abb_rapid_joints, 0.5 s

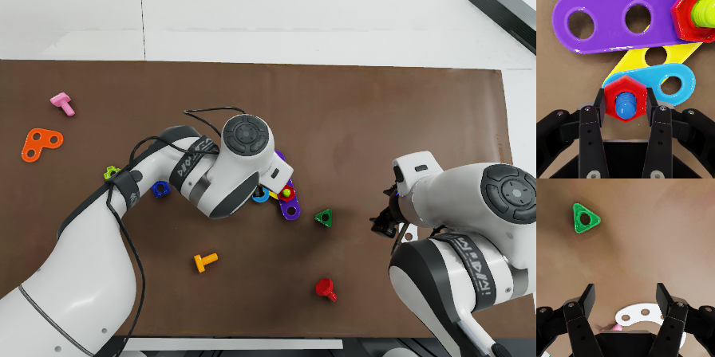R joints 8 -4 6 -129 0 125 -44, 489 -273 132, 0 0 -100, 87 -50 0, 74. L joints -19 33 -22 -91 13 122 38, 580 36 40, -1 -1 -100, -98 -19 1, 44. Camera 459 14 760, 15 -2 -99, 0 -100 2
T_ROB_R: MoveAbsJ [7.9,-4.3,6.3,-128.8,0.2,124.5,-44.4], vmax, fine, tool0;
T_ROB_R: g_MoveTo 73.8;
T_ROB_L: MoveAbsJ [-18.6,33.2,-21.9,-91.1,12.9,121.7,38.4], vmax, fine, tool0;
T_ROB_L: g_MoveTo 44.0;

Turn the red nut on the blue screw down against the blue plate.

T_ROB_R: g_MoveTo 74.0;
T_ROB_L: MoveAbsJ [-9.5,37.0,-33.4,-89.6,22.3,119.9,106.5], vmax, fine, tool0;
T_ROB_L: g_MoveTo 4.0;
